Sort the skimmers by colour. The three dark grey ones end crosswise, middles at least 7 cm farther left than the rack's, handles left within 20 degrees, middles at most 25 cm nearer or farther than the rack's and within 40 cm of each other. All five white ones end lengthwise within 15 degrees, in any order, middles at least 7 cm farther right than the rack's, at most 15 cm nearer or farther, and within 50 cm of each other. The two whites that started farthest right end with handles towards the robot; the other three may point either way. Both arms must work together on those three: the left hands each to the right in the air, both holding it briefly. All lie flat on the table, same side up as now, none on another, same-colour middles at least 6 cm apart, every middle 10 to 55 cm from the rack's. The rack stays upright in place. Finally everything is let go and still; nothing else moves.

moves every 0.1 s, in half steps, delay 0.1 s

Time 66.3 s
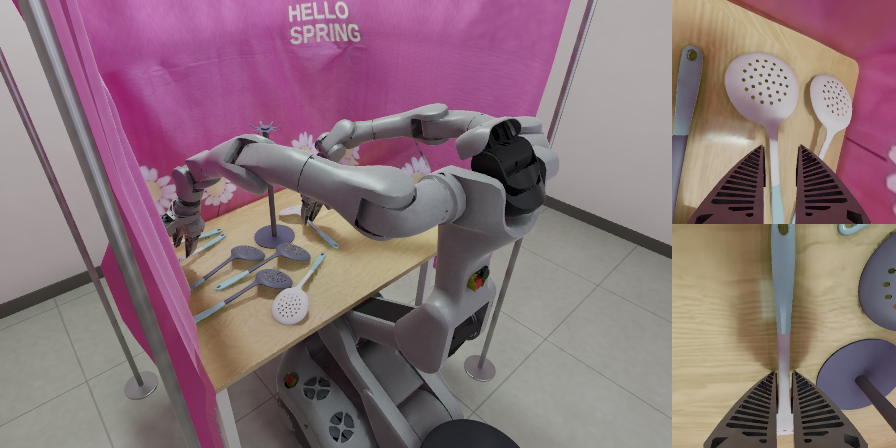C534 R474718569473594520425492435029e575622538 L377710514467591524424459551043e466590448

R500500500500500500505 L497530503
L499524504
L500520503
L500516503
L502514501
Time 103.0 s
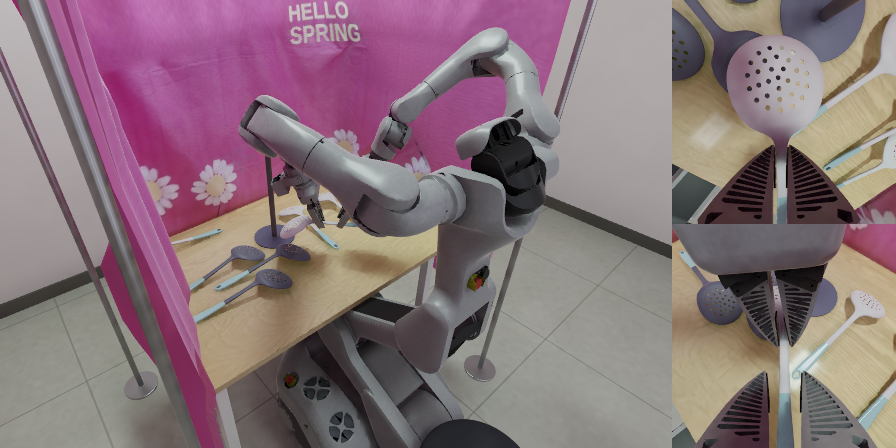C534 R504692530457590502504499600043e610571546 L490695530530595510505488599015e475569451

R488512498 L501494508
R490508499
R490508499
R490508499 L497502497
R490508499 Le521488513
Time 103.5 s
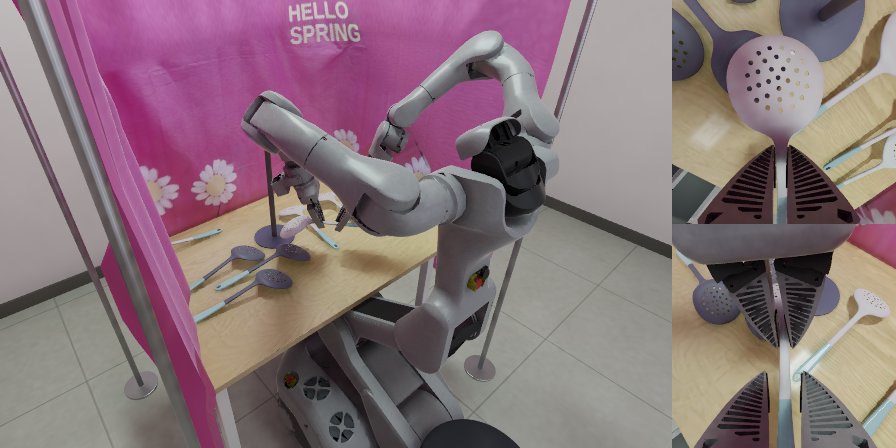C534 R503695530458590502504499600043e608573546 L490695531529595510505487599015e477568452

R493506499 Le522486514
R493502499 L503494505
R494500498
R496498499
R496498499
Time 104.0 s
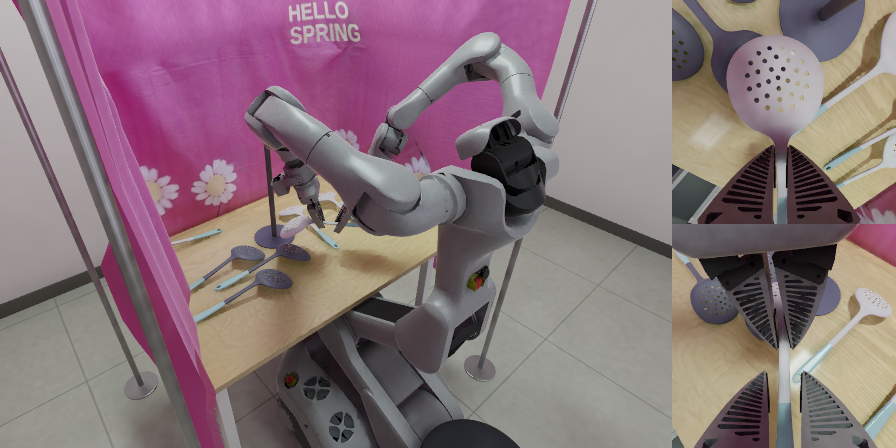C534 R502696530458590502504499600043e607574547 L490695531529595511505487599015e479567453

R496498499
R497498497
hold
hold
hold
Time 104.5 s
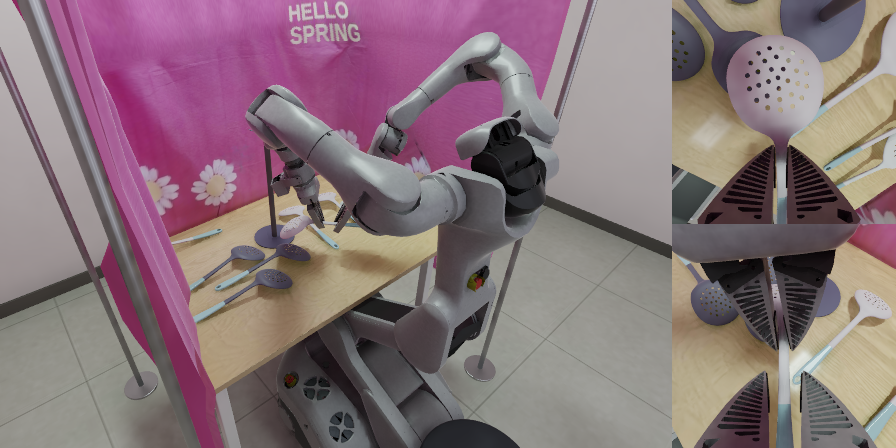C534 R501696530457590503504499600043e607574547 L490695531529595511505487599015e480567454

hold
R500500500499500502460
R500500500499500502460
R501502498498500499477
R501502498498500499486
R503502500500500500486
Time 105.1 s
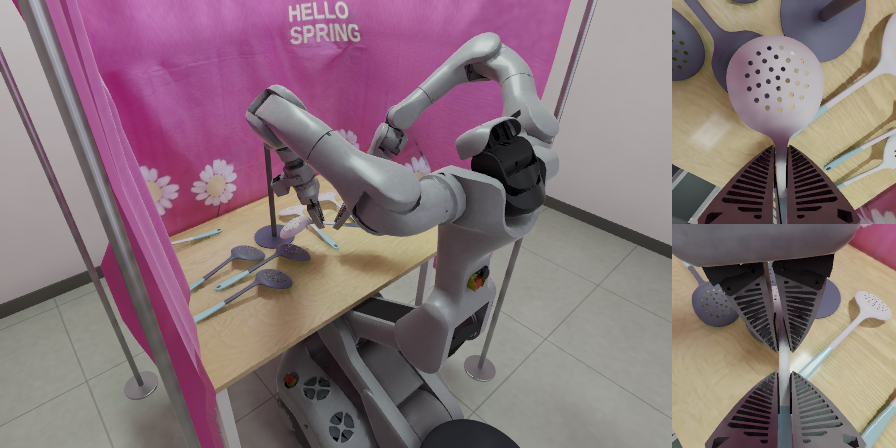C534 R501696530456590502504499600015e607574547 L490695531529595511505487599015e480567454

R503502500500502500486
hold
hold
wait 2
L500500500500500500530
L500500500500500500530
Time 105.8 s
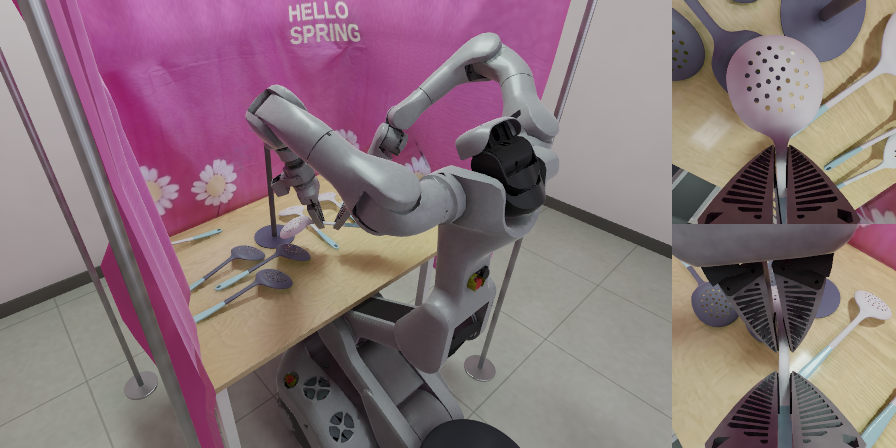C534 R501696530456590502504499600015e607574547 L490695531529595511505487599017e480567454

L500500500500500500524
L500500500500500500505
L500500500
hold
L500500500
L484478497502498501500
L470454495
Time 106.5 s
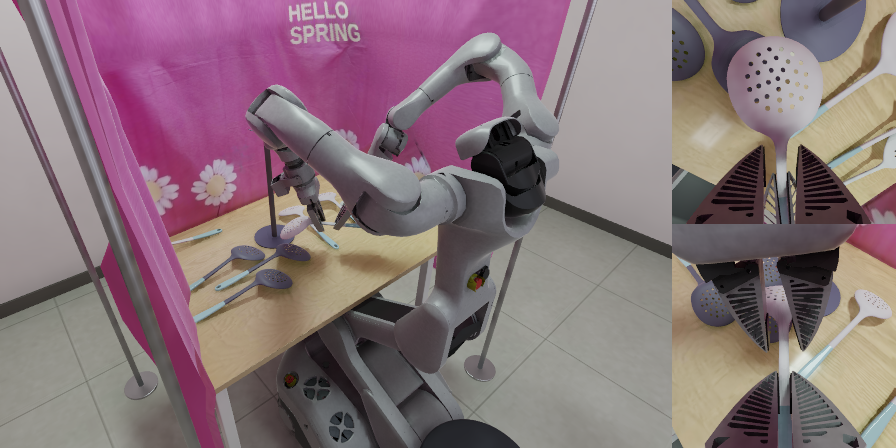C534 R501696530457590502504499600015e607574547 L490694531529595511505487599042e480566453

L448454493503494505500
L434466497505492510500
L427472496505490510500e504474485
L453484497502494507500e511482496
L456490505505496507500
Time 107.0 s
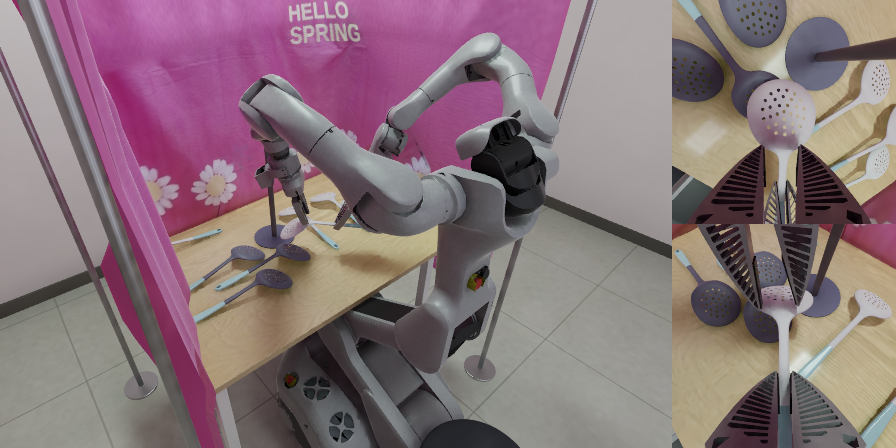C534 R501696530457590502504499600015e607574547 L477686529523596515500485599042e479561448

L439498503508492509500
L420502498507488514500
L452502498504492508500
L452508498504494508500
L434516497505492510500
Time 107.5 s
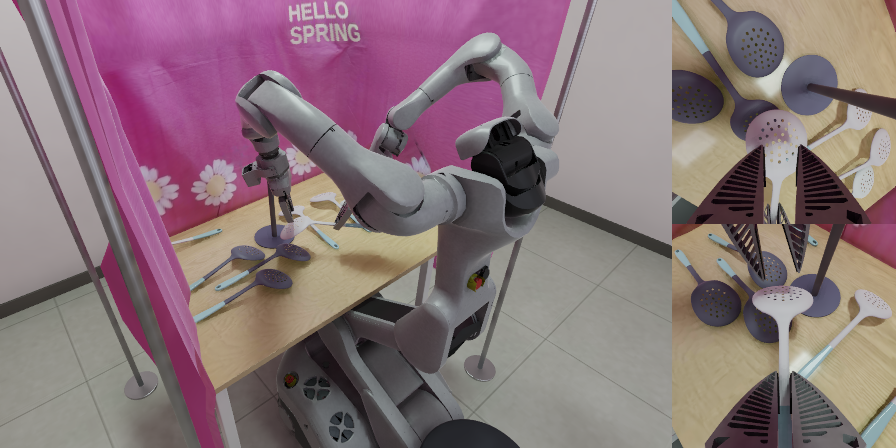C534 R501696530457590502504499600015e607574547 L464686530515597521494480598042e478559446

L422518496507488511500
L449510498504492508500
L452514498504492508500
L438520499507490511500
L424526496508488512500
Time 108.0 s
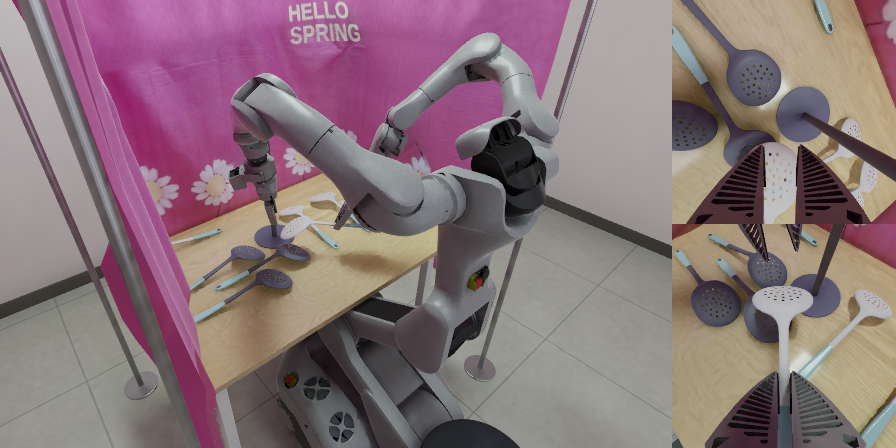C534 R501696530457590502504499600015e607574547 L449689531506596527488474596042e476560445

L454518495505494507500
R500502506502504501490 L456518494502494507500
R504506511502510501490 L437520497505490510500e477516483
R505508510500514503490 L422522496508486512500e471520478
R505506504499510502490 L450518494505490507500
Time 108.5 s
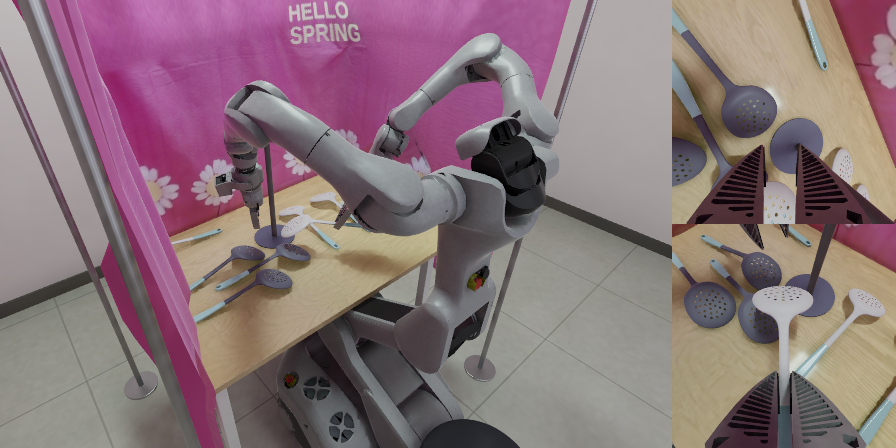C534 R502696532456590506509498600015e608575547 L434693531495594533483467593042e473563443

R506510508500512503490 L456518494505492507500
R509514518502520504490 L439518498509490511500
R510518519500524503490 L426522492508488512500
R505512510499514502490 L456516494504494508500
R507512511499514502490 L451514495505492510500e482518487
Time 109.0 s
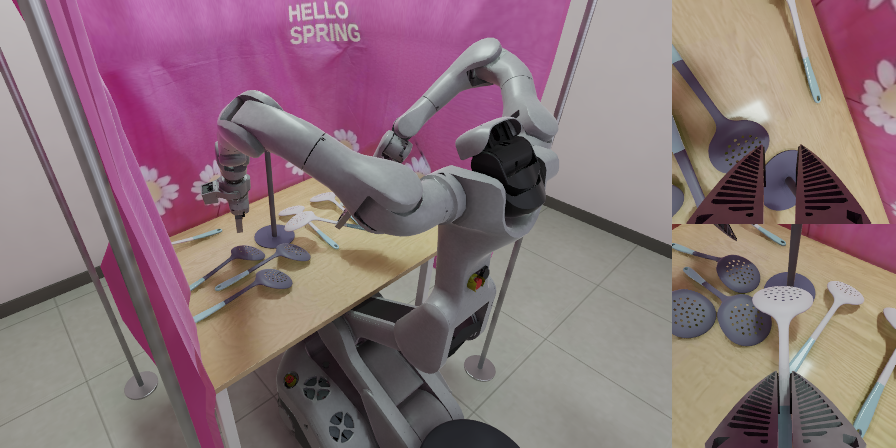C534 R503699536455588513523497597015e610578548 L420696531485591538477459588042e469566441

R510514522500520503490 L433516495508488512500e477524483
R513516524499524502490 L425524489509486511500
R508512512499514502490 L456518494505492507500
R507510514499514502490e508524506 L451514495506492508500
R509512523499520502490e508528506 L434514497509490511500
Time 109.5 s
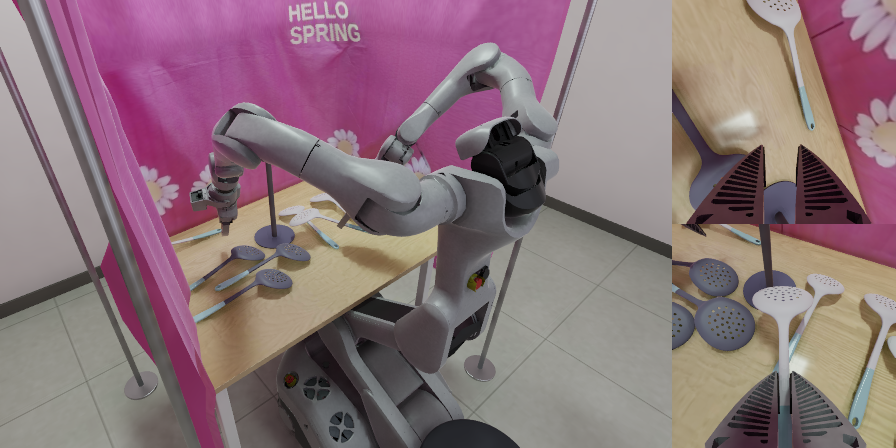C534 R505702541456588520538497593015e611582549 L407699532475587543473451583042e466571439

R509514526499524502490 L423518492510488513500
R504508514499514502490 L450514491505492510500
R502508513500514503490 L450514491506492508500
R506510524500520503490 L433512495511488512500e485534493
R508514525497524503490 L423518492511486515500
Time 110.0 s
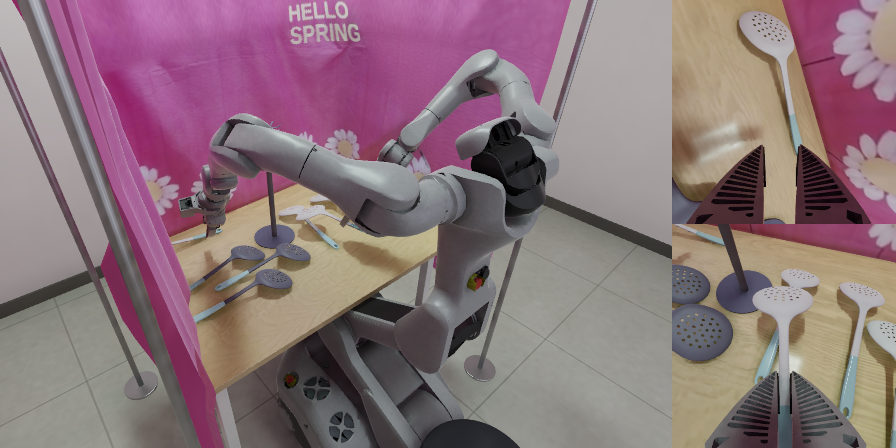C534 R508704547459587528552497585015e612586550 L392701532463580547471442576042e464576439

R503508515497516503490 L452518488506492508500
R503512518500516503490e490500499 L452516491506494508500
R506520526502520504490e484504500 L436508498511490512500
R509524529502520504490 L431514494511488512500
R507518519500514503490 L454514492508492506500
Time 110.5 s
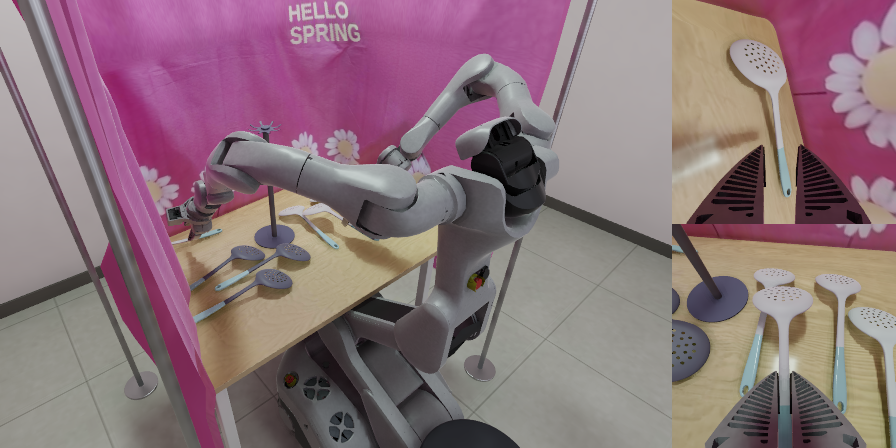C534 R510708552462586534566499575015e610589550 L376703531452571550470432567042e461584439

R505526512499510502490 L464514493506494505500
R505532510500508500490e479506500 L463510497508494506500
R505534510500508500490e474502499 L467510496506494505500
R499524507 L474510496505496504500
R500520506500504500490 L477506499505496504500
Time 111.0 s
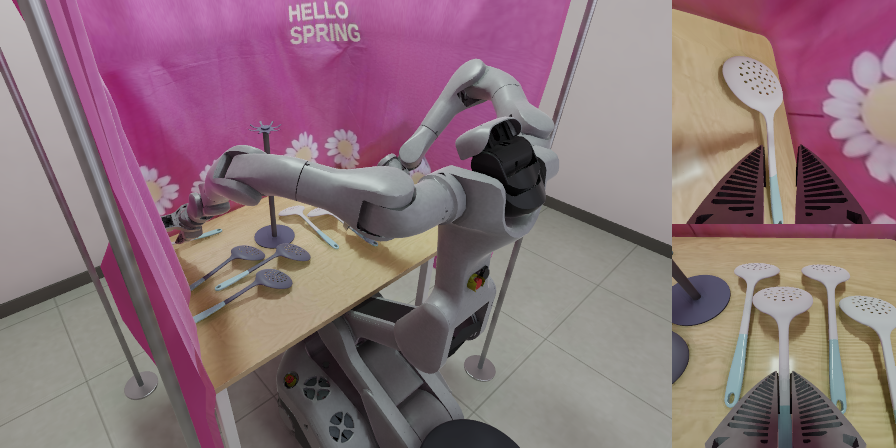C534 R511714555464585538572500569015e607591550 L367704531445565552471427561042e461592440

R502518504500504500490 L484508500505498504500
R500514506 L487506500
R499510504500502503490e481490497 L488506498502498501500
R497508503e479486497 L492504501
R492502504502502501490 L492504501503498503500
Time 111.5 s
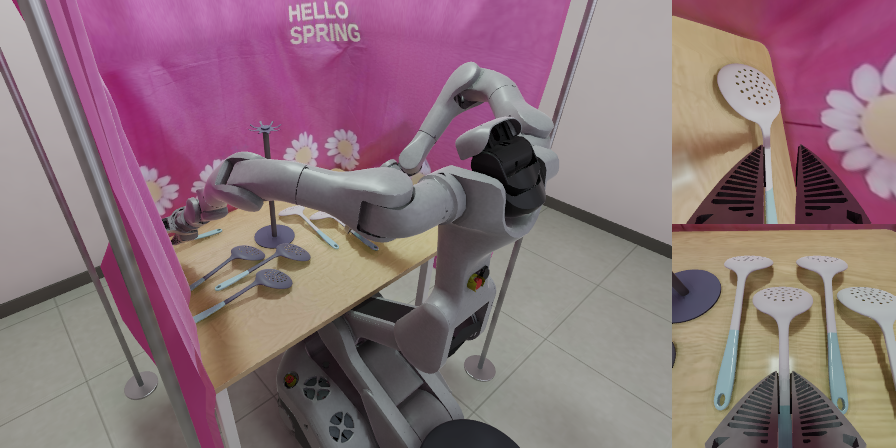C534 R512719556465585538574500567015e604592550 L362705530442563552471424559042e461595441

R497506503 L492504501
R499508504 L493504499
R497504503 L497502500
Re491494498
Re491494498 L502504501
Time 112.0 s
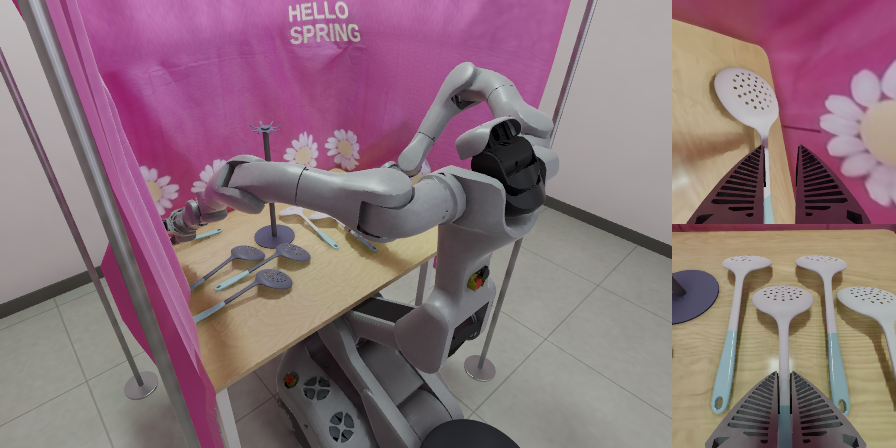C534 R512720557465585539574500567015e602592550 L360705530441561553472423558042e461597442

R496498502 L502504501
L503504500
L503502500
hold
hold
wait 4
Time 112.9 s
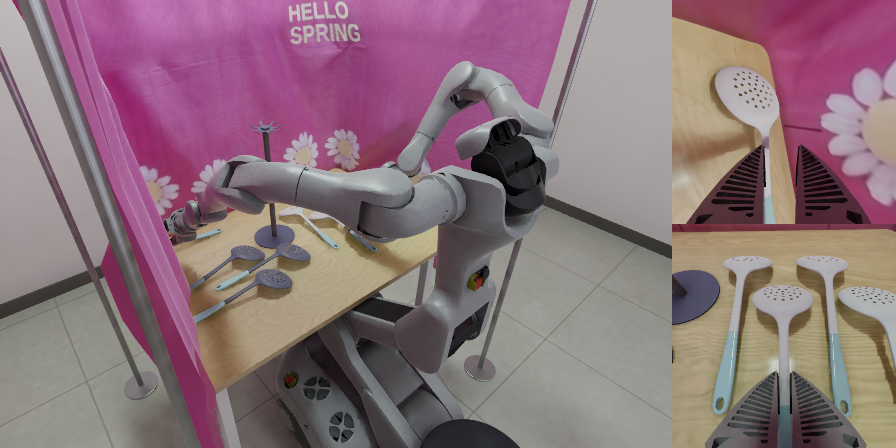C534 R511720557465585539574500567015e601591550 L361706530441561553472423558042e461598442

R502500501500502500530 L495518503
R502500501500502500530 L492532506
R501500498500500500525 L493538505
R501500498500500500505 L495534503
Re488488498 L496526502
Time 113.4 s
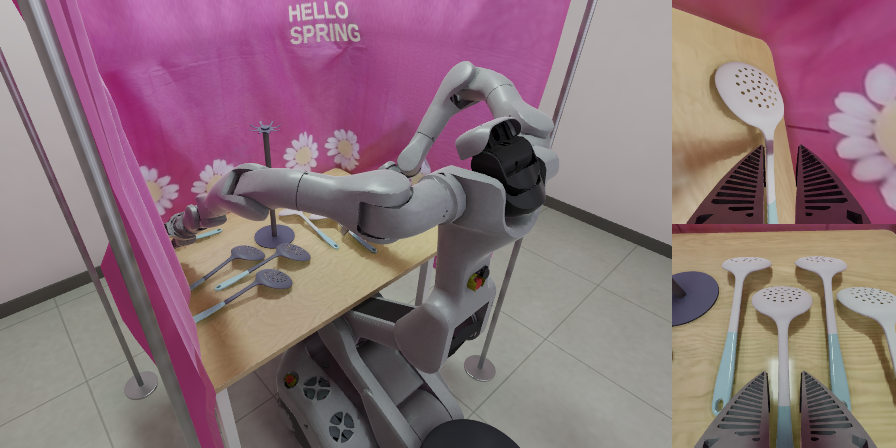C534 R511720557465585539575500566043e601591550 L359710532441561553472423557042e463603444

Re487484497 L496522502
L496516502
L499516502
L499514502
L499512502
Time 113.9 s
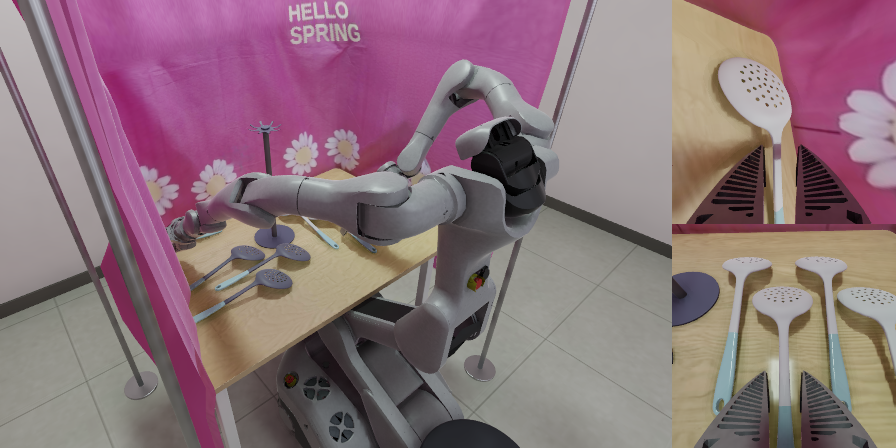C534 R511720557465585539575500566043e600590549 L358714532441561553472423558042e465610446

L497512500
L497510500
Re490488497 L499506502
Re490490497
R496498499
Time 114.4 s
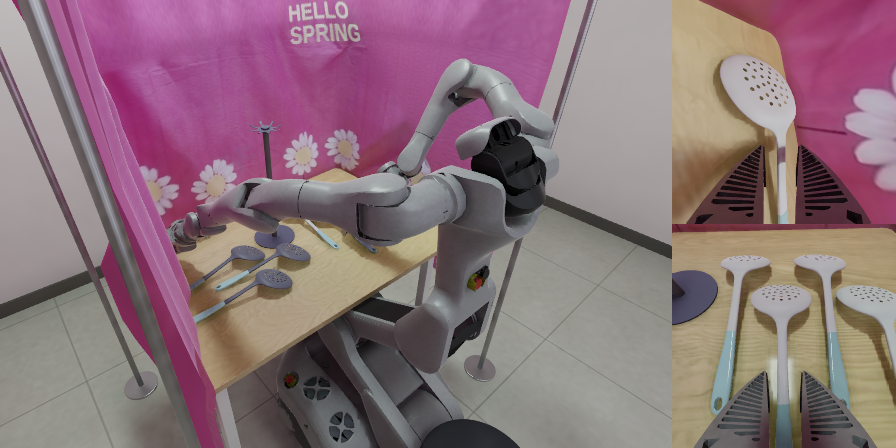C534 R512720557465585539575500566043e599589549 L358716533441561553472423558042e466613447

hold
hold
R504472493 L500500500503500500460
R510442488 L500500500503500500460
R511434491 L498500499500500500478
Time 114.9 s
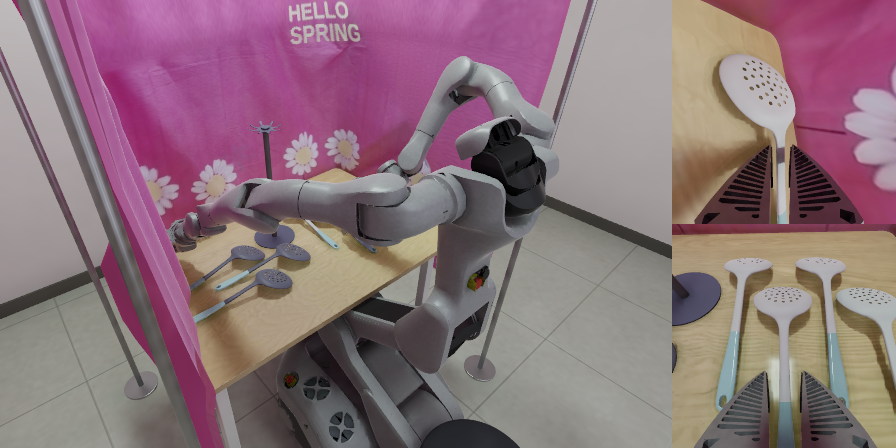C534 R512717556465585539575500566043e600586549 L358716533441561553472423557016e466613447

R513424488 L503480497500502500490
R516410485 L504460495500502500490
R506438492 L495452493502500501490
R497474500 L493458496
L494470495
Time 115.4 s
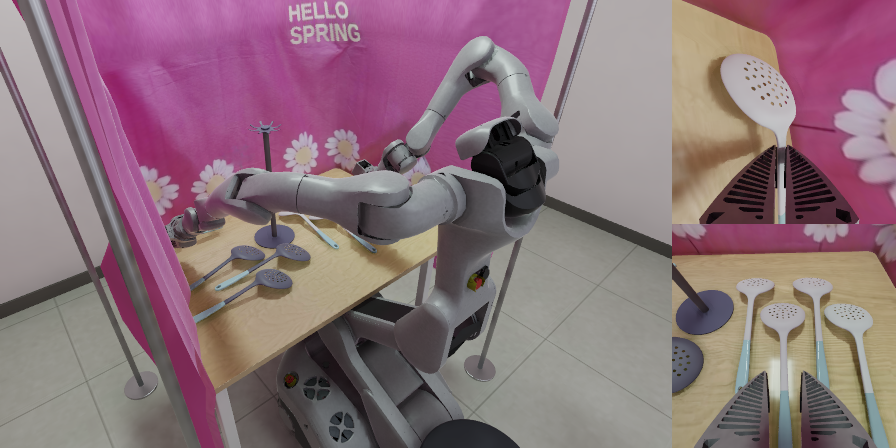C534 R515701553465585539575500566043e607575547 L360711532442562554471423557010e463605445

Re488480492 L495476496
Re485478493 L495480496
L495484496
L495484496
L495484496
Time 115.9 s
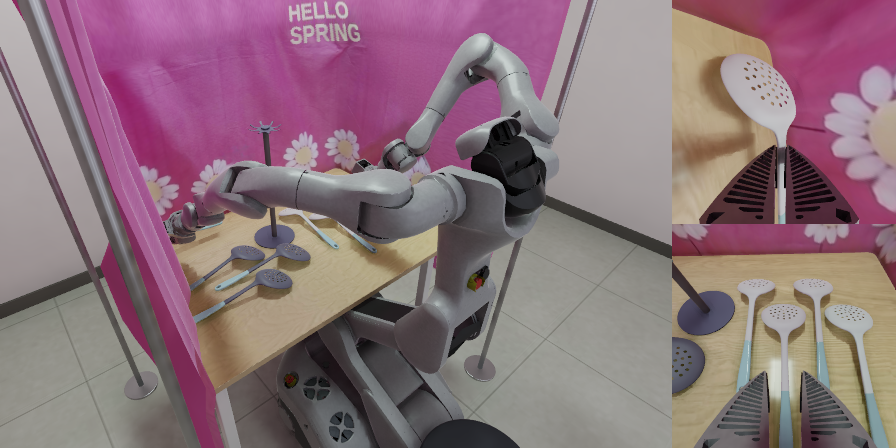C534 R515700553465585539575500567043e605573546 L360707532442562554471423557010e462601443

L495484496
L494488498
Re491488495 L494492498
Re493490496 L494494498
L494496498
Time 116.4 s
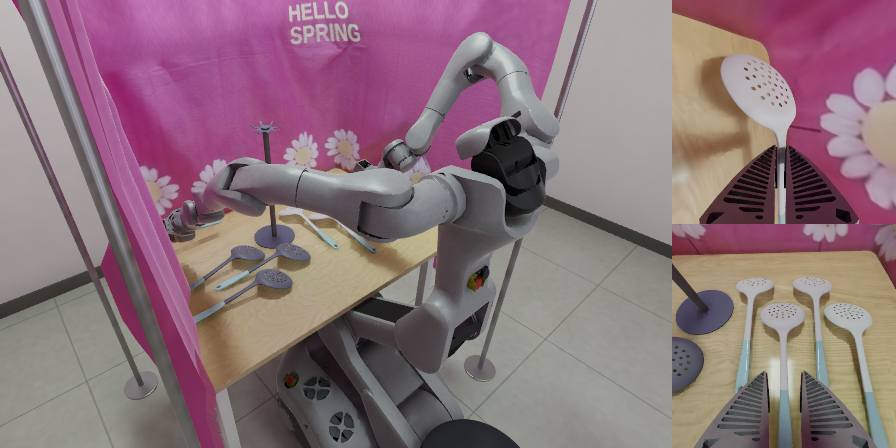C534 R515701553465585539575500566043e605572546 L360706531442561554471423557010e461599442

L495496496
L495496496
L497496497
L498498499
hold
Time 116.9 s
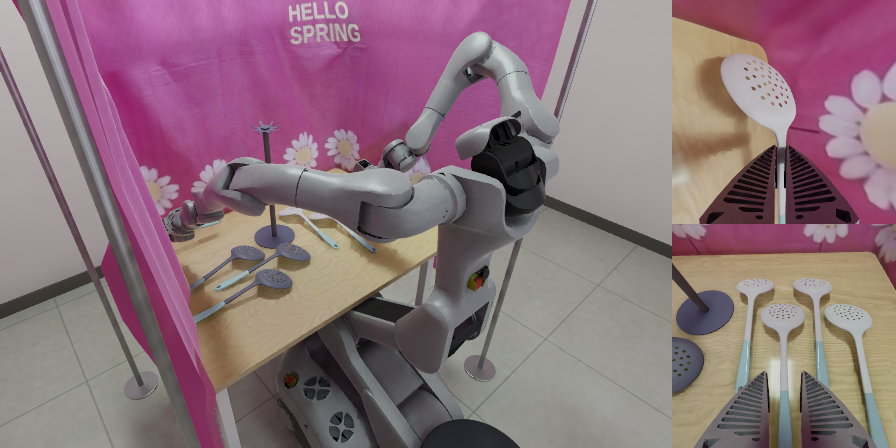C534 R515700553465585539575500566043e604571546 L359705531442561554472423557010e461597441

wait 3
L522498495496504502490
L543496492493508502490
L560488494493512502490
L569484493493512502490
L569482493493512502490
L569482496493514502490
